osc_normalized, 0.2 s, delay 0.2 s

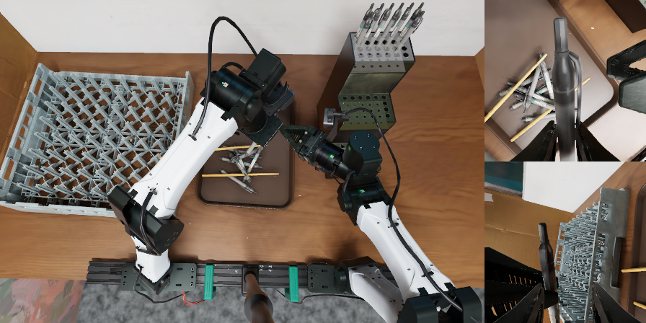R 328 -73 264, 59 79 -16, 13 -29 -95, 30. L 327 -20 268, 17 -27 -95, -67 -74 9, 13. Camera 24 19 906, 34 1 -94, 2 -100 -1

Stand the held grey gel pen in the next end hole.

[0.000, 0.000, 0.000, 0.000, 0.000, 0.000, 0.35, -0.010, -0.010, -0.007, 0.000, 0.000, 0.000, 1.00]
